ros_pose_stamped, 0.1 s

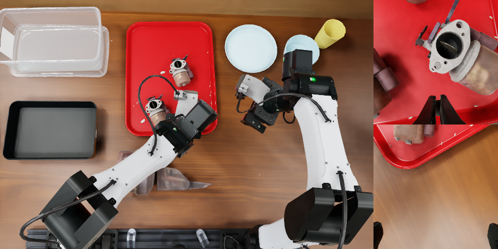R 374 -227 147, 12 30 -94, 89 -46 -4, 92. L 359 -40 73, 49 -7 -87, -10 -99 2, 6. Camera 155 -10 877, 22 -4 -97, 0 -100 5
right_pose: {position: {x: 0.3736, y: -0.2268, z: 0.1469}, orientation: {x: -0.845, y: -0.508, z: -0.132, w: 0.101}}
right_gripper: {position: 0.0919}
left_pose: {position: {x: 0.3590, y: -0.0403, z: 0.0729}, orientation: {x: 0.966, y: -0.048, z: 0.254, w: 0.024}}
left_gripper: {position: 0.0063}

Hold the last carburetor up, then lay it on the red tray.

right_pose: {position: {x: 0.3700, y: -0.2473, z: 0.1552}, orientation: {x: -0.840, y: -0.514, z: -0.142, w: 0.095}}
right_gripper: {position: 0.0924}
left_pose: {position: {x: 0.3562, y: -0.0346, z: 0.0419}, orientation: {x: 0.969, y: -0.051, z: 0.242, w: 0.008}}
left_gripper: {position: 0.0000}
